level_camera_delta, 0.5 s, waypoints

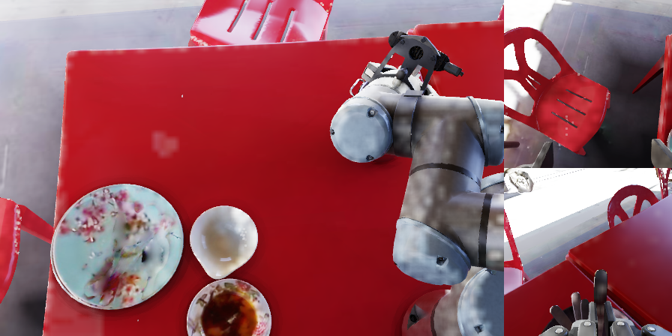R 295 676 526, 48 55 69, 82 0 -57, 10. L -547 445 191, -16 88 44, 94 -1 35, 87. Camera 875, 3 89 46, 100 -4 0

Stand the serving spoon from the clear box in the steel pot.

R492538490505500497490 L500500500500500500501
